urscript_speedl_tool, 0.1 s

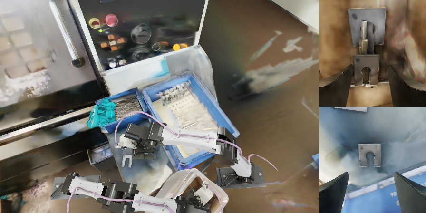R -62 882 228, -32 95 -1, -2 0 100, 72. L 163 1027 -5, 48 83 28, 64 -12 -76, 53. Camera 1068, 0 89 46, 100 0 0

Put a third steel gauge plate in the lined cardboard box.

speedl(in_tool([0.000, 0.000, 0.000, 0.00, 0.00, 0.00]), a=5) # right
rq_move(42) # right
speedl(in_tool([-0.004, -0.001, 0.001, 0.00, 0.00, 0.00]), a=5) # left
rq_move(97) # left
